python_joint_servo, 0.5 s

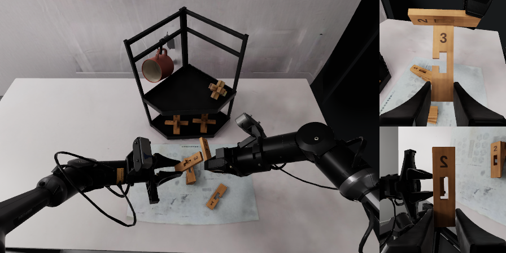R joints 20 78 -57 57 60 -8, 225 -46 240, 11 78 -62, 15 -63 -77, 24. L joints -14 84 -31 84 -57 -52, 240 48 183, 23 -90 -36, -97 -25 0, 24. Camera 10 2 715, 57 2 -82, 2 -100 -1
right.servo_j([0.344, 1.355, -0.999, 0.992, 1.045, -0.145])
right.gripper.move(0.024)
left.servo_j([-0.250, 1.461, -0.541, 1.463, -0.994, -0.915])
left.gripper.move(0.024)

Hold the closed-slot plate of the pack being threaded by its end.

right.servo_j([0.345, 1.355, -0.998, 0.992, 1.044, -0.146])
right.gripper.move(0.012)
left.servo_j([-0.278, 1.475, -0.597, 1.482, -0.985, -0.992])
left.gripper.move(0.012)
